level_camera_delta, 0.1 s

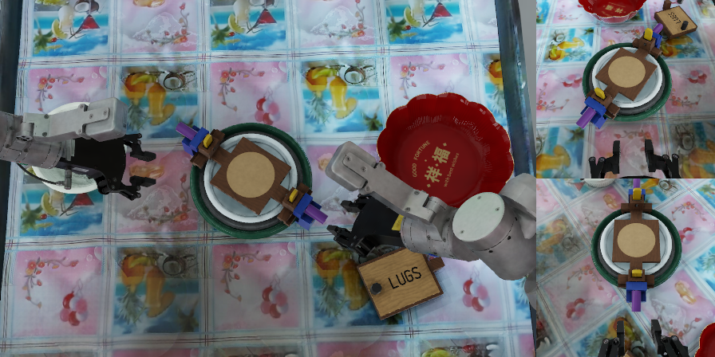R 103 938 238, -54 80 28, 50 3 87, 31. L -173 958 315, 72 69 2, 4 0 -100, 30. Camera 1089, 0 95 30, 100 0 0

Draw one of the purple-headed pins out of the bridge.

R485512503495508486501 L500500500500500500499
